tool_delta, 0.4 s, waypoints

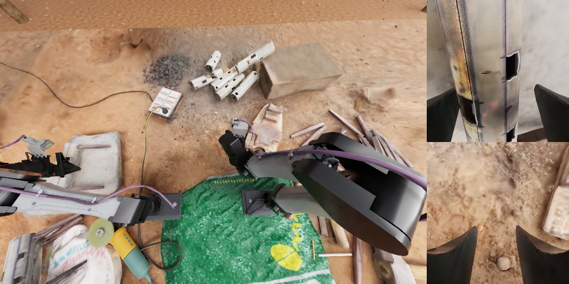R 107 567 233, 8 54 84, 100 -1 -8, 44. L -693 598 87, 13 89 43, 99 -16 2, 83. Camera 671, 1 93 36, 100 -1 0

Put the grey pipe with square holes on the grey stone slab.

R500500500500500500501 L565561394521502506501
